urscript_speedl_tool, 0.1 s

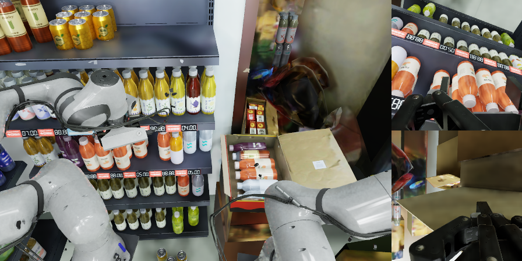R 636 928 649, -49 27 83, -86 3 -51, 0. L -267 682 666, -10 97 24, -92 0 -38, 74. Camera 1022, 0 68 74, 100 0 0

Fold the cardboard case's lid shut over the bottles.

speedl(in_tool([-0.242, 0.073, -0.002, -0.26, 0.24, -0.10]), a=5) # right
rq_move(255) # right
speedl(in_tool([0.000, 0.000, 0.000, 0.00, 0.00, 0.00]), a=5) # left
rq_move(41) # left
